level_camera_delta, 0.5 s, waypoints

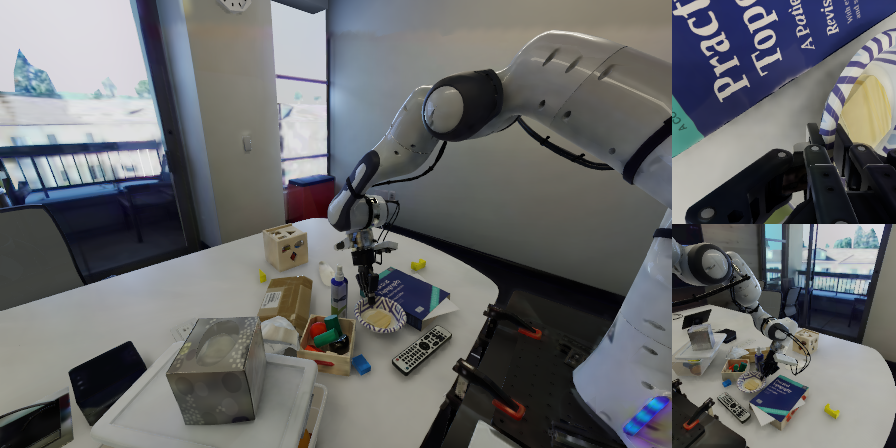R 111 537 691, 16 87 -47, 28 -50 -82, 13. Camera 590, 0 37 93, 100 0 0

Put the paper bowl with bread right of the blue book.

R571440537499527500499
